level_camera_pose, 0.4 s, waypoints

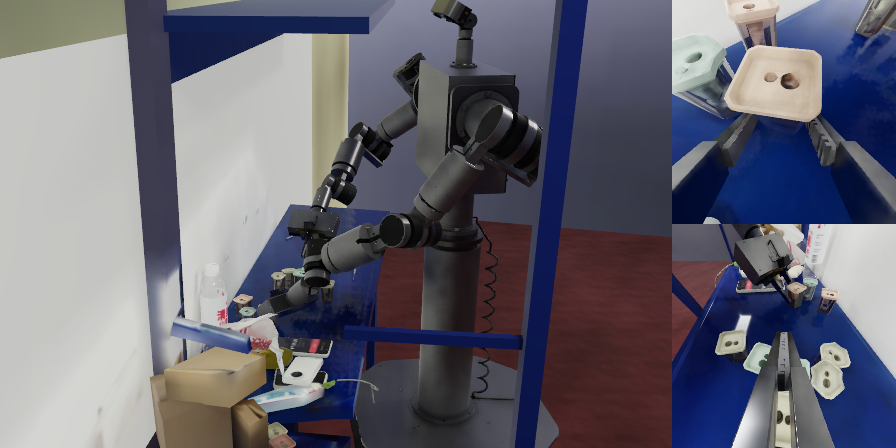R -95 788 1900, -23 51 -83, -96 0 27, 0. L -178 889 1684, -46 67 58, 78 0 62, 40. Camera 904, 0 34 94, 100 0 0
R476697725477551417404500527000 L456722671454567558578500562040

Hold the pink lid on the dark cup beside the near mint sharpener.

R476697724477551417404499527000 L457719670454567558578500562000
